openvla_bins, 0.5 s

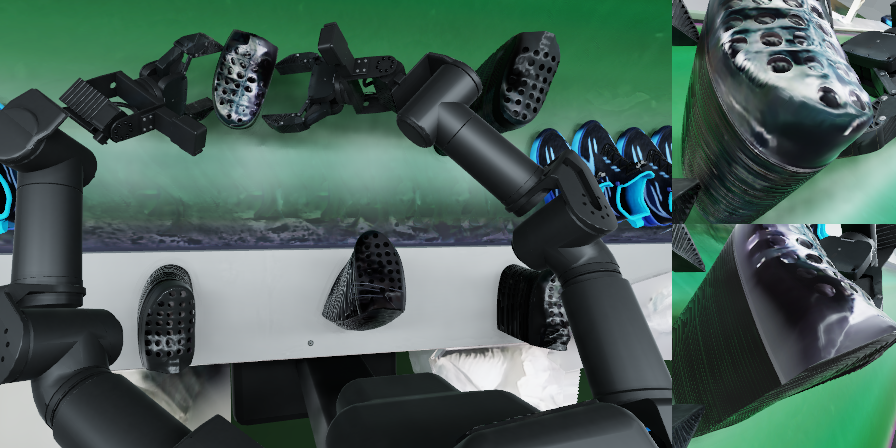R -137 -248 784, -93 -3 37, 16 -94 32, 108. L -206 -277 759, 53 -48 70, -32 65 69, 108. Camera 877, 19 7 -98

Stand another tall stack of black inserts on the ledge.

129 133 129 129 129 124 254 129 133 129 129 128 124 255
